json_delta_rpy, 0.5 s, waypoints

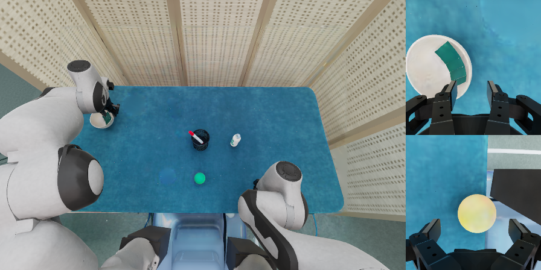R 279 -226 90, -25 -1 -97, -96 -12 25, 85. L 603 524 111, -5 17 -98, 13 -98 -17, 38. Camera 249 7 894, 36 4 -93, 13 -99 1

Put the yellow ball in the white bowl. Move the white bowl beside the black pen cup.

{"right": {"position": {"x": -14.7, "y": 0.4, "z": -49.2}, "rotation": {"roll": -0.3, "pitch": -0.4, "yaw": -0.1}}, "left": {"position": {"x": 10.1, "y": 16.1, "z": -51.7}, "rotation": {"roll": 0.2, "pitch": -1.4, "yaw": -0.8}}}
